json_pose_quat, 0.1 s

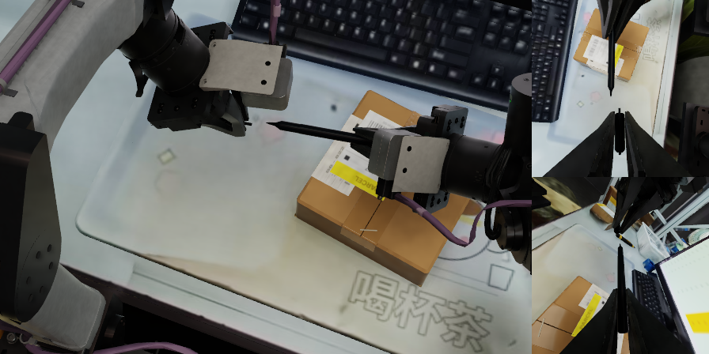R 292 37 134, 13 94 -32, 77 11 62, 9. L 257 164 156, 6 -49 -87, -99 -17 2, 13. Camera -107 -2 881, 40 15 -91, 34 -94 0
{"right": {"position": [0.292, 0.037, 0.134], "rotation": [0.203, -0.385, -0.717, -0.544], "gripper": 0.009}, "left": {"position": [0.257, 0.164, 0.156], "rotation": [0.173, 0.740, -0.622, 0.188], "gripper": 0.013}}

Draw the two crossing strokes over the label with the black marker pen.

{"right": {"position": [0.287, 0.043, 0.136], "rotation": [0.217, -0.369, -0.715, -0.553], "gripper": 0.000}, "left": {"position": [0.260, 0.161, 0.155], "rotation": [0.173, 0.742, -0.618, 0.195], "gripper": 0.000}}
